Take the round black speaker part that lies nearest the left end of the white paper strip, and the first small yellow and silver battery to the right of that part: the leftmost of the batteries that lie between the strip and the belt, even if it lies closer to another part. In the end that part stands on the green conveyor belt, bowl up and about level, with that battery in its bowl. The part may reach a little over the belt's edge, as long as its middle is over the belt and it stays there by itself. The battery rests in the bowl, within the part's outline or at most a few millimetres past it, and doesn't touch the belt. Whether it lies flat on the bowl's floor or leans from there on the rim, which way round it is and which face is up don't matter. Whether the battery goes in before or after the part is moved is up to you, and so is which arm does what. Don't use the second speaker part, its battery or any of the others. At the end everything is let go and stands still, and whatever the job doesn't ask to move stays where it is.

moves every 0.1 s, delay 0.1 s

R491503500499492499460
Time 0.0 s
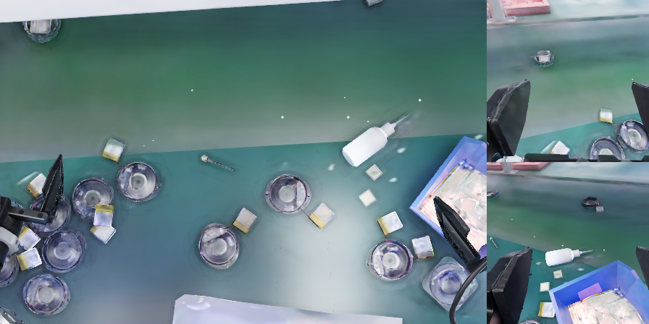C578 R561700287454528584589509545080e562703212 L441703297520530593598495481080e449715228

R483505500498485498460
R478507500497480497469
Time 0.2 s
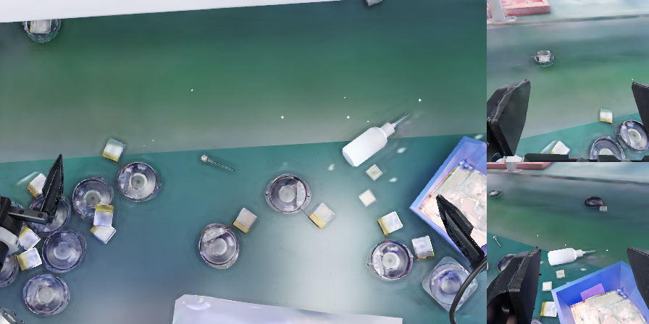C578 R560700287450529582586509550057e563703213 L441703297520530593598495481080e449715228

R477507500496478497488
R476508499496478496500
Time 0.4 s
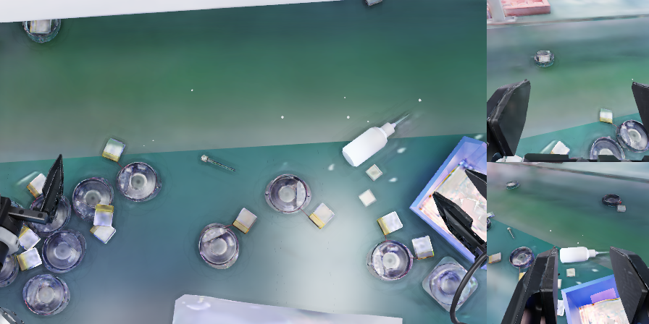C578 R557701287443531576582509557039e564702214 L441703297520530593598495481080e449715228

R477509499496478496500
R477509499497479496500
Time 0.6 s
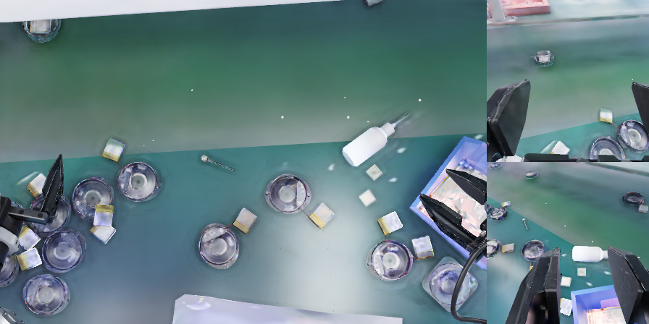C578 R551702287432535564571508570035e567700217 L441703297520530593598495481080e449715228

R478509499498479495500
R478509499498479495500
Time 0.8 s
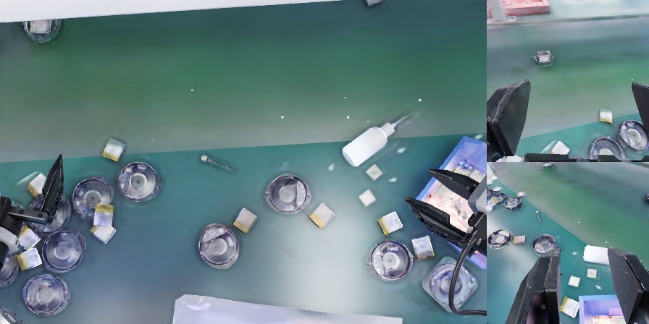C578 R547704286425538555561508578035e568699219 L441703297520530593598495481080e449715228

R478509499498478494500e513485517
R478510499498478494500e513483519
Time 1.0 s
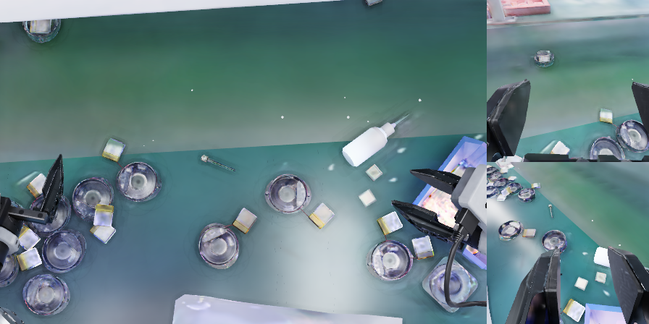C578 R544705286421540547554507584035e569698221 L441703297520530593598495481080e449715228

R477509498498478495500
R476508499499479496500
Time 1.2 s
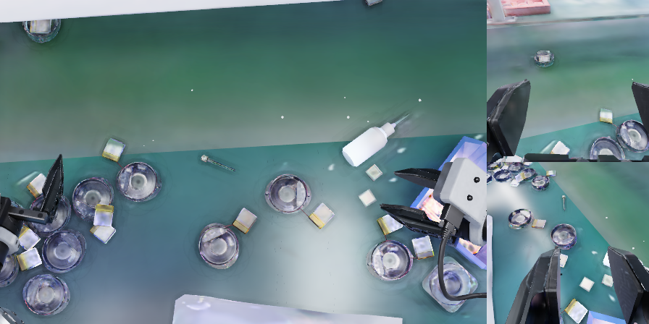C578 R540708286417546532539506592035e572694226 L441703297520530593598495481080e449715228

R478509499499479495500
R481510499499479493500e503488525
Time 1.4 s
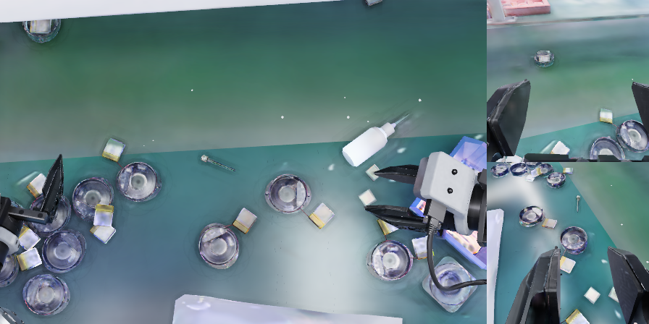C578 R535709286415548521527506596035e572693230 L441703297520530593598495481080e449715228

R481511499499479493500e502486526
R481510498500479494500
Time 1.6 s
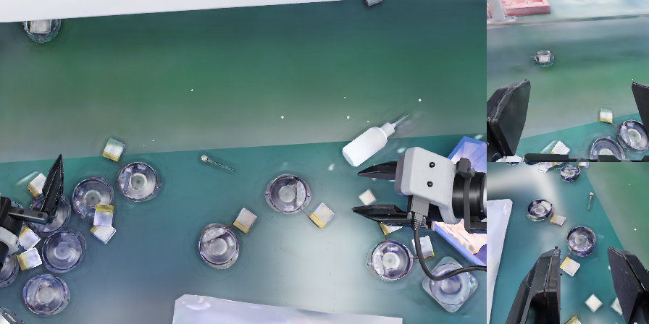C578 R532711286415553510514505599035e572692235 L441703297520530593598495481080e449715228

R479510499500479496500
R481511499501479494500
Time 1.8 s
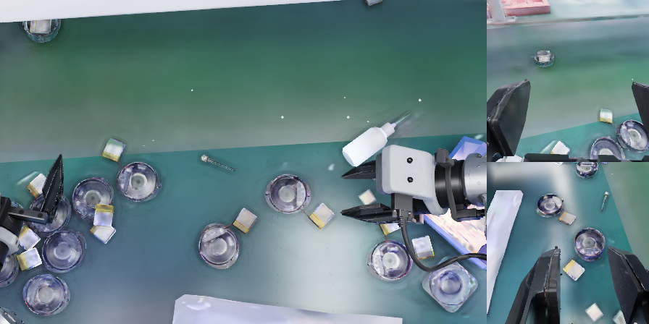C578 R528713285417555498501505600035e572690239 L441703297520530593598495481080e449715228

R481511500502479493500e491493528
R482511500503479493500e490491527
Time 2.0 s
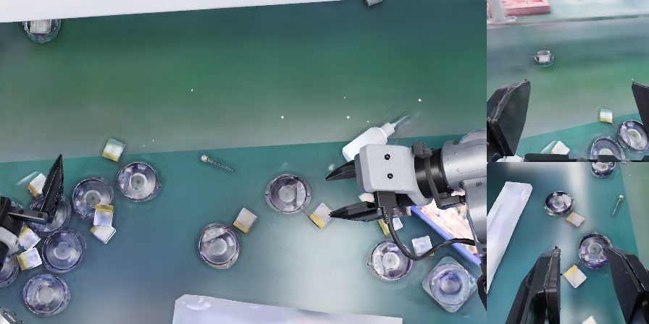C578 R524715285419558488488505599035e570690244 L441703297520530593598495481080e449715228

R483511500503479493500
R481511500503479495500
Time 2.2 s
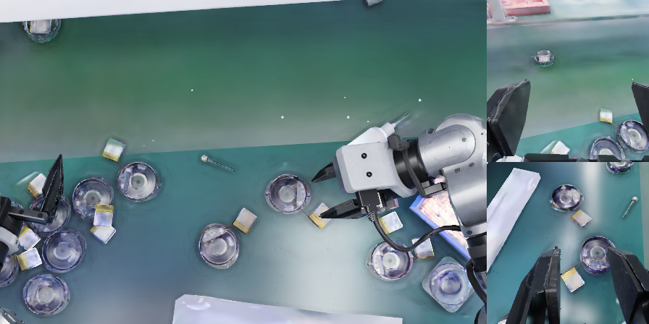C578 R521717285425562478475504597035e568689249 L441703297520530593598495481080e449715228

R482512501504479494500
R484511502504480494500
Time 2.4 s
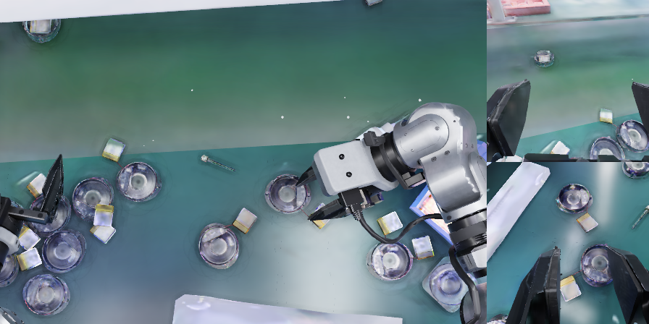C578 R518719284430565469463504593035e565688253 L441703297520530593598495481080e449715228

R484512501504479494500
R483511501505479495500
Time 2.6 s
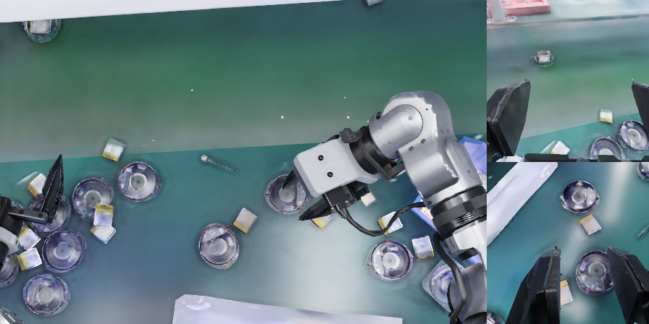C578 R515721284435567464454503589035e562687257 L441703297520530593598495481080e449715228

R482510501505479496500
R484509502505481497500
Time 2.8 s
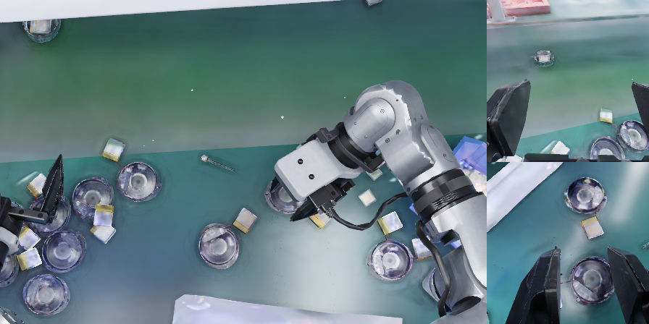C578 R512724284445571456440503580035e557685262 L441703297520530593598495481080e449715228

R485507503505484497500
R490506503504487498500
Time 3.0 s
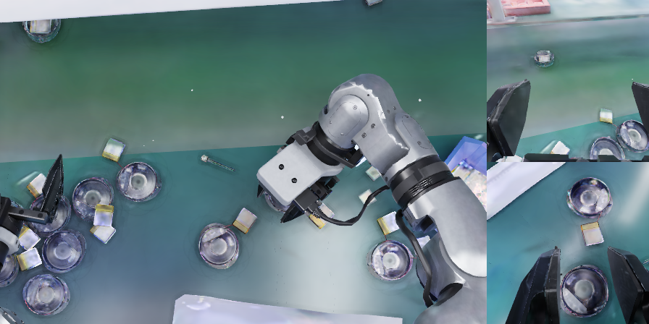C578 R509727284452574452431503572035e552684265 L441703297520530593598495481080e449715228

R493501504503492499500
R494500505503494500500
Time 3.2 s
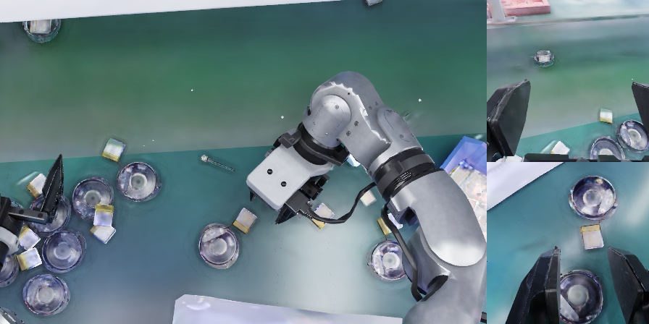C578 R508728283457575450427503568035e549684267 L441703297520530593598495481080e449715228

R492499504504494500500
R490499505504493500500
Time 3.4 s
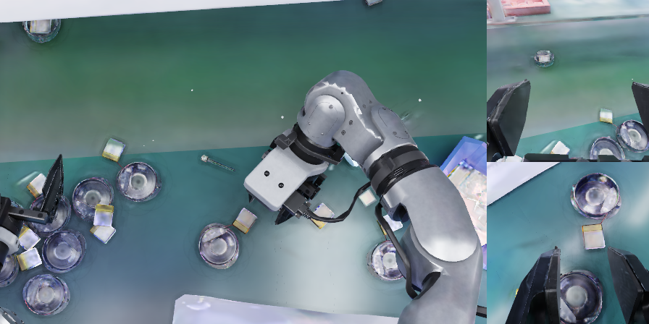C578 R507729283460576448423504564035e547684268 L441703297520530593598495481080e449715228

R491499506504493500500
R491500506504492500500
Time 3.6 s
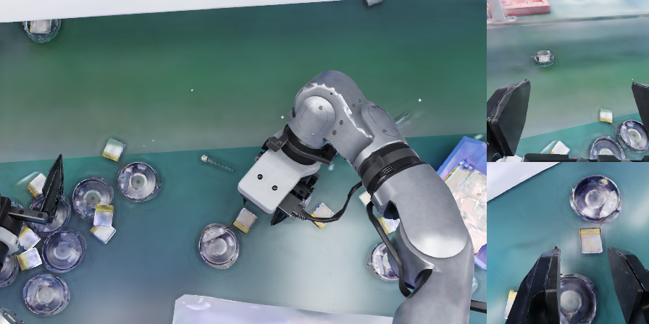C578 R506730283463577448420503560035e545683269 L441703297520530593598495481080e449715228

R493498505504494501500
R496497505503498501500
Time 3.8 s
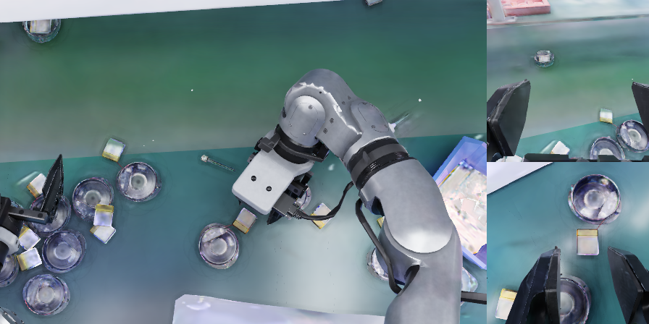C578 R505731283466578447417503556035e542683270 L441703297520530593598495481080e449715228

R497495506
R496494506
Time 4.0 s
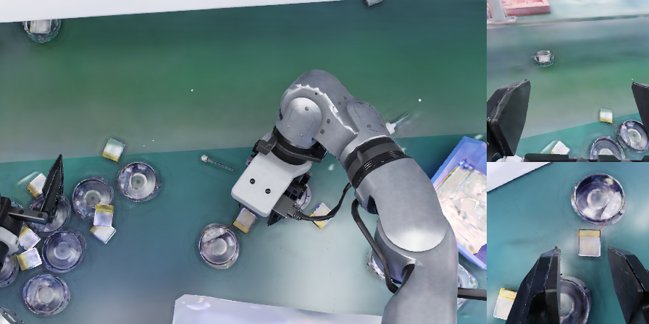C578 R505732283468578446416503555035e541683270 L441703297520530593598495481080e449715228

R496494506
R496494506
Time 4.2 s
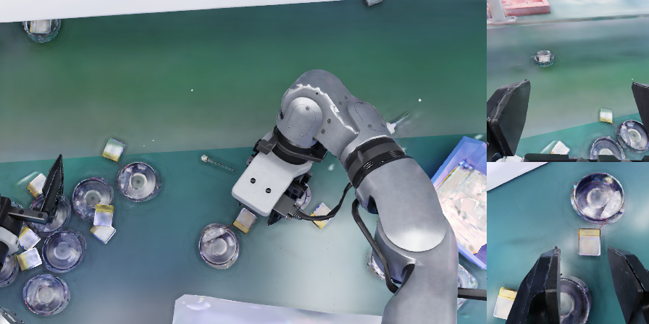C578 R505731283467578447417503555035e541683270 L441703297520530593598495481080e449715228

R497495504
R498497502
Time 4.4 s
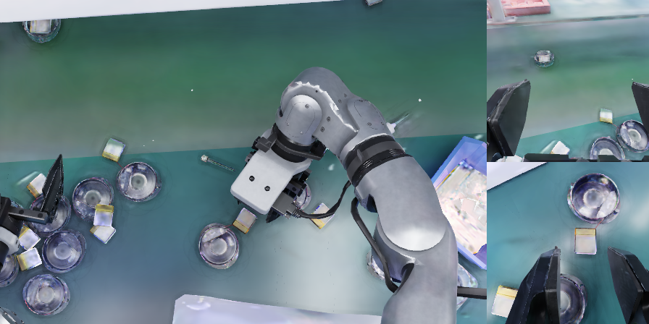C578 R504731284467578447417502555035e541682270 L441703297520530593598495481080e449715228

R499498501
hold
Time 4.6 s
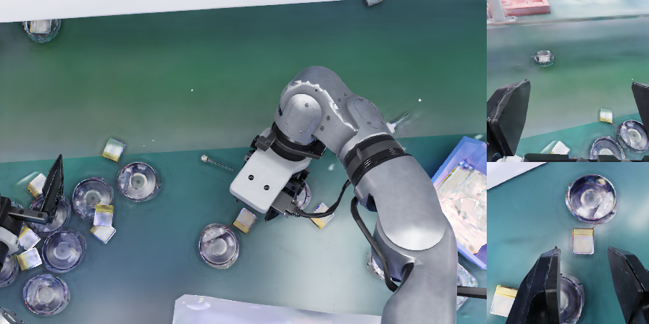C578 R504730284466578448417501555035e541682270 L441703297520530593598495481080e449715228

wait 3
R497506499500501500500
R494512497500503500500
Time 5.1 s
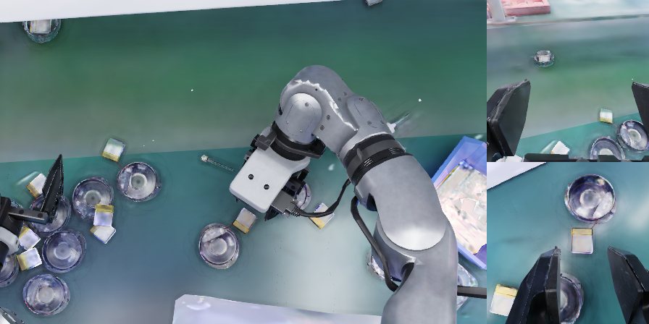C578 R504730284466578448417501556035e540682270 L441703297520530593598495481080e449715228

R494515496500504499500
R497514495500502498500
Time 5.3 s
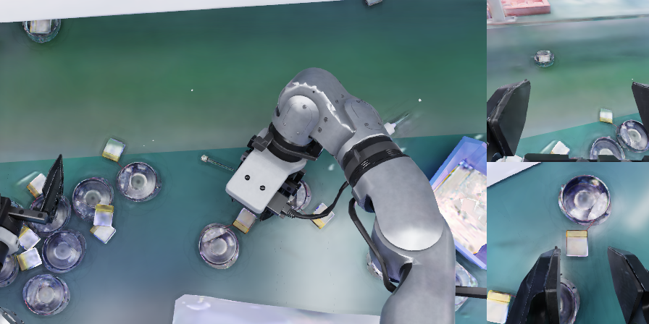C578 R502732284464578449418500558035e540683270 L441703297520530593598495481080e449715228

R498511495
R498511495
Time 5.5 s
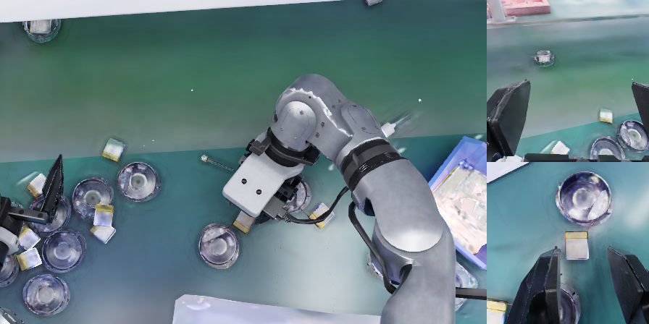C578 R502733284464579450419500559035e540683270 L441703297520530593598495481080e449715228

R498511495
R499511496
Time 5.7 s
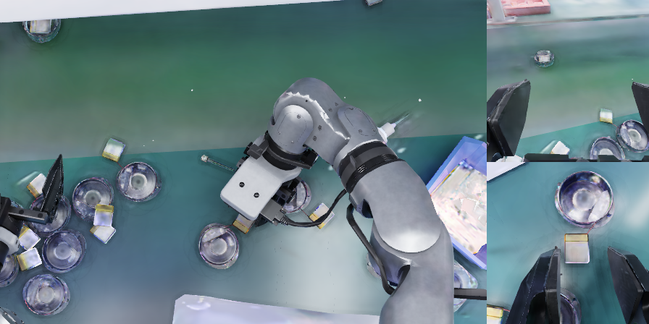C578 R501735283464579450419501559035e540684270 L441703297520530593598495481080e449715228

R500511496e496500501
R501509496e497499501
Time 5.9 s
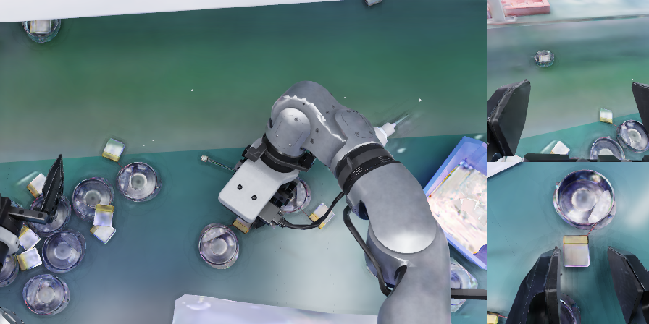C578 R501737282464579450419501559035e539685270 L441703297520530593598495481080e449715228

R500505497
R500503497
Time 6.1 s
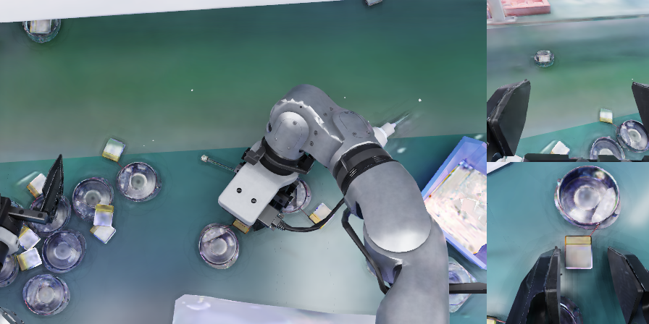C578 R501738282465579450419501558035e538684270 L441703297520530593598495481080e449715228

R500502499
hold
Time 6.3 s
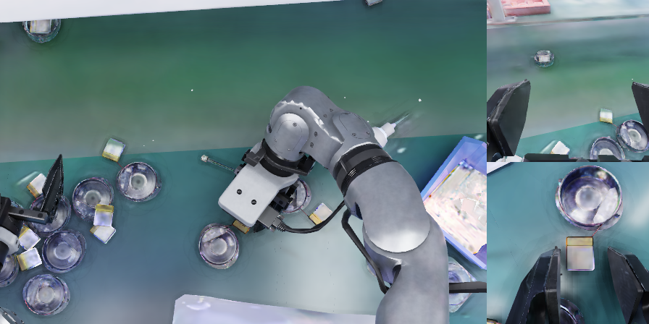C578 R501738282465579450419501559035e538684270 L441703297520530593598495481080e449715228

hold
hold
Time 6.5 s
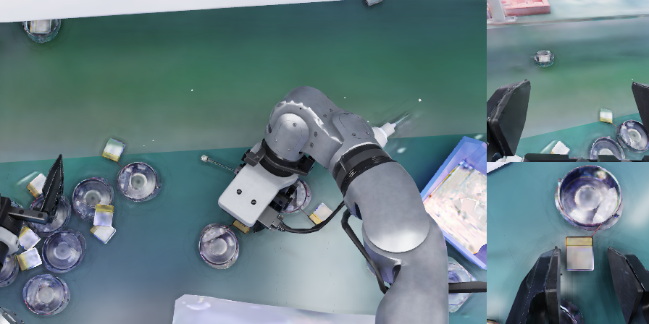C578 R501738282465579450419501559035e538684270 L441703297520530593598495481080e449715228

hold
R500501499500500500494
R500501499500500500494
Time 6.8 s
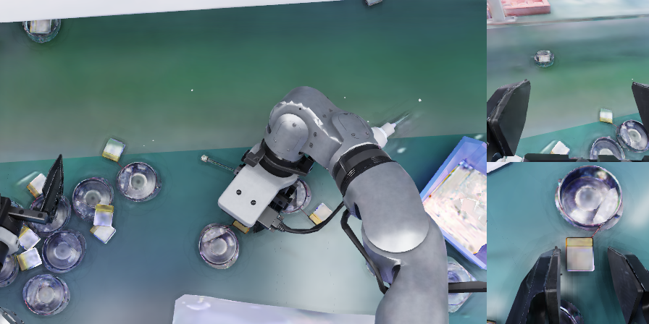C578 R501738282465579449419501558034e538684270 L441703297520530593598495481080e449715228

R500501500500500500488
R501501500499500500488
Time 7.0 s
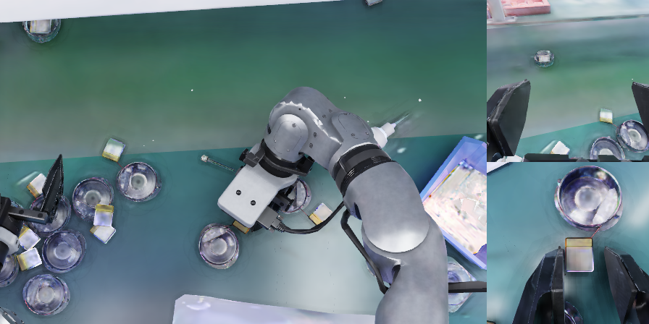C578 R501738281465579450419501558028e538685270 L441703297520530593598495481080e449715228

R501501500499501500488
R501501500500501500489
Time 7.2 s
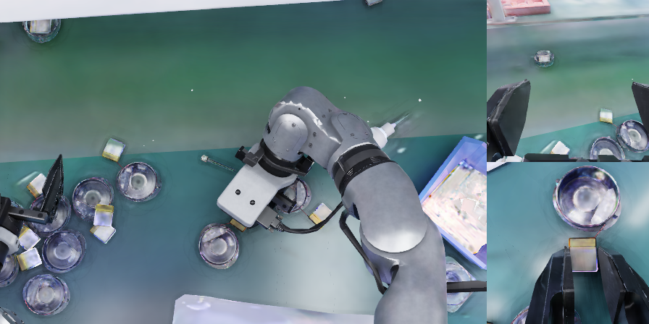C578 R500738282464579450419500558020e538685270 L441703297520530593598495481080e449715228

R501501500500501500489
R501501499500500499494
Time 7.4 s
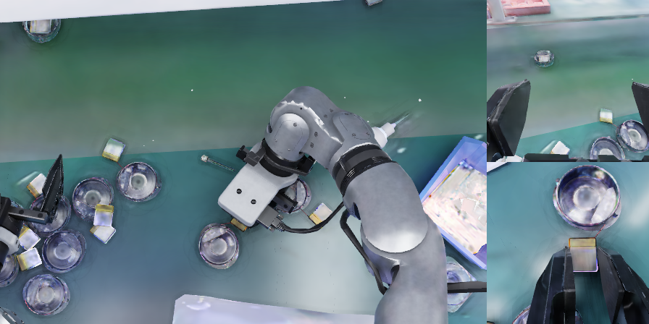C578 R501738282464578450419501559020e538685270 L441703297520530593598495481080e449715228

R501493499500499499494
R500485499500499499494
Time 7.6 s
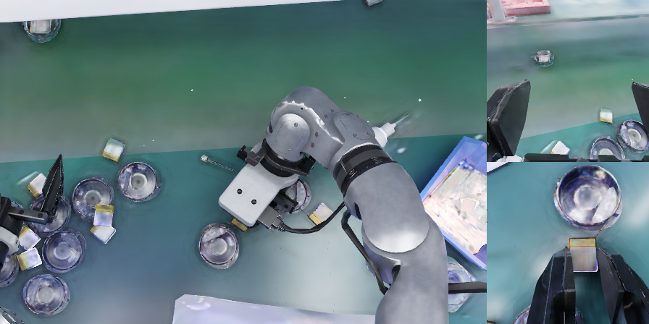C578 R501738282464579450419501559020e539684270 L441703297520530593598495481080e449715228

R497482498500506500504
R494483497500515501500
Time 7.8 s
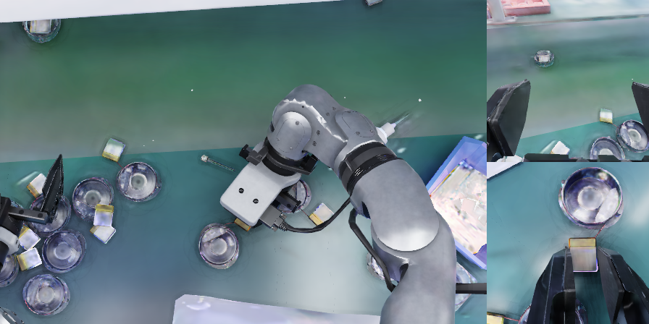C578 R502736282465579450420502560020e542682270 L441703297520530593598495481080e449715228

R489486493499519502500
R487488491500520502500e525480496
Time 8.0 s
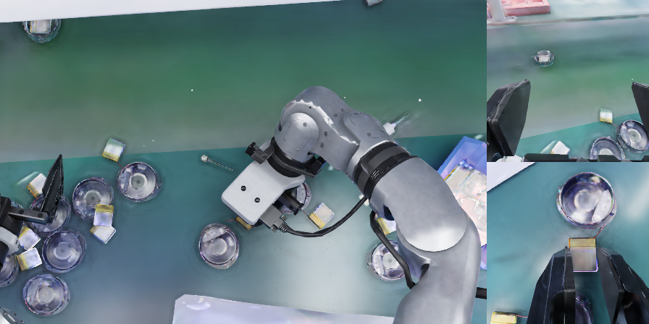C578 R502734282462580453424502565020e546680270 L441703297520530593598495481080e449715228

R485490490500520502500e519483495
R486492489500521501500
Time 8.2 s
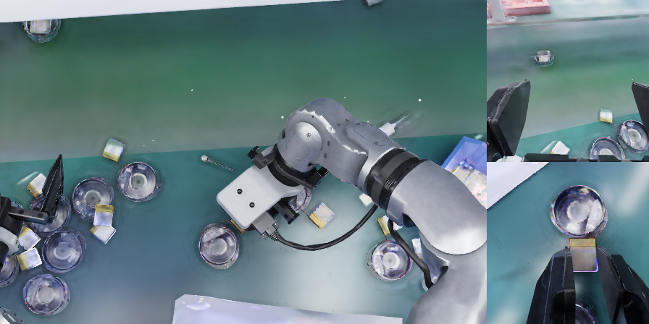C578 R500732280454579460435501576020e551676269 L441703297520530593598495481080e449715228

R488496489499520501500
R488497491500517501500
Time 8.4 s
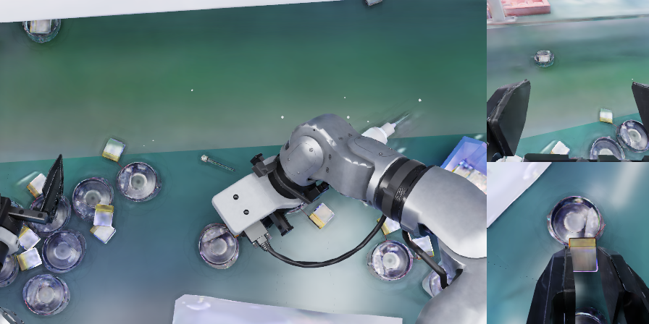C578 R498731279450580466446502584020e555674268 L441703297520530593598495481080e449715228

R490497494500514502500
R491498494500513501500
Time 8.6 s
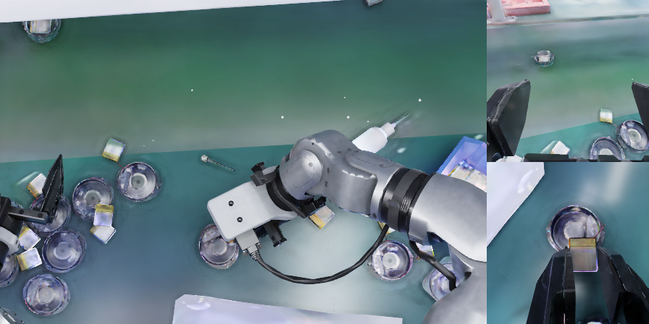C578 R497731277447580471454502589020e556673267 L441703297520530593598495481080e449715228

R491498495500514502500
R491498495500514502500
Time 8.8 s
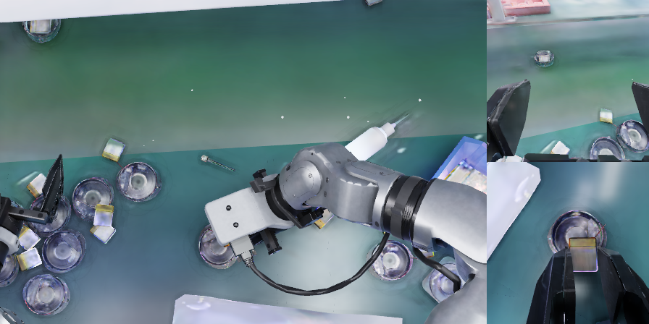C578 R496732276445580475462502592020e557673266 L441703297520530593598495481080e449715228

R493498496500509502500
R495496499501504501500
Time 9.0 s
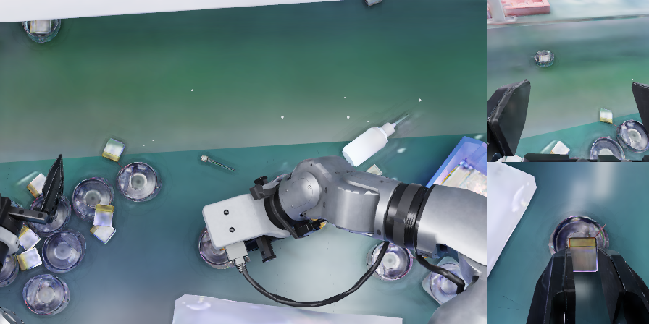C578 R495732275443579480469502595020e558673266 L441703297520530593598495481080e449715228

R496496501
R497496501
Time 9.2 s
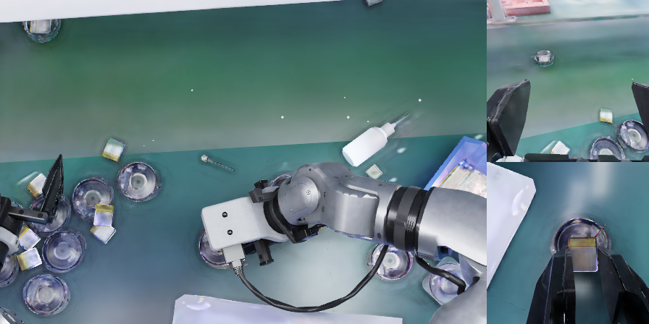C578 R495732274443580481471502596020e558673266 L441703297520530593598495481080e449715228

R497495502
R496495502
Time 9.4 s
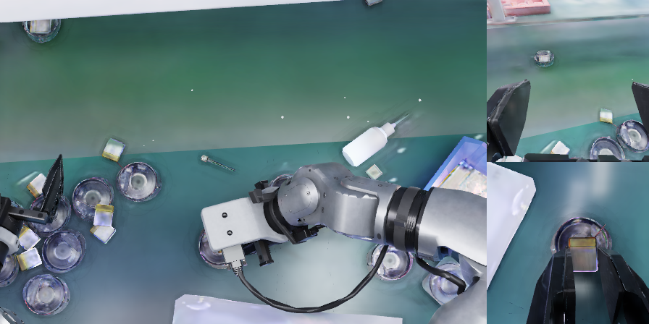C578 R495733274443580481472502596020e558673266 L441703297520530593598495481080e449715228

R497496502
R498498501
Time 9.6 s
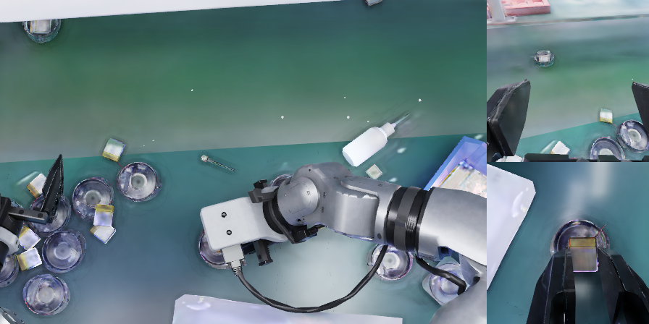C578 R494732275442579481471502596020e558673266 L441703297520530593598495481080e449715228

hold
hold
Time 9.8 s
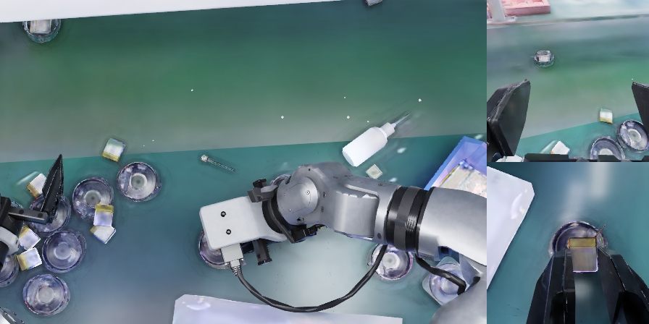C578 R494732275442579482472501596020e558673266 L441703297520530593598495481080e449715228

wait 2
R499504499
R499507498
R499510497
